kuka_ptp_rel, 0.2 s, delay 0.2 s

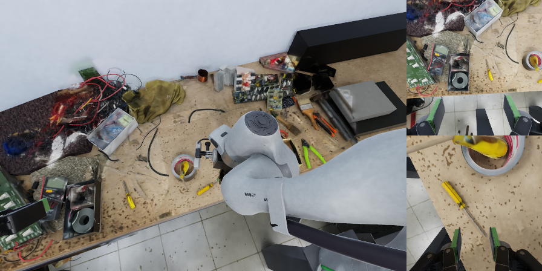R joints 56 6 -19 -146 23 158 -53, 388 -40 89, 4 17 -98, 94 -34 -3, 45. L joints 5 -62 7 -160 1 126 10, 353 388 389, 47 -1 -88, 0 -100 1, 88. Camera 214 77 775, 43 -13 -89, -30 -96 0

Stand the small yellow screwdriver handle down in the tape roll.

R: PTP_REL {A1 -3.24, A2 0.89, A3 1.43, A4 0.88, A5 7.37, A6 -2.91, A7 -15.55}
R: GRIP(45.6)
